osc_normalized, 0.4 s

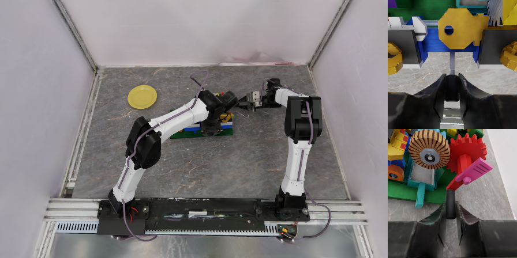R 462 -153 60, 6 98 -18, 88 3 47, 15. L 295 -31 99, 30 4 -95, 7 -100 -1, 20. Camera -160 0 962, 48 4 -88, 2 -100 -3

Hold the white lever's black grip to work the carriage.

[-0.021, -0.002, 0.004, 0.001, 0.006, -0.005, 1.00, 0.000, 0.000, 0.000, 0.000, 0.000, 0.000, 1.00]
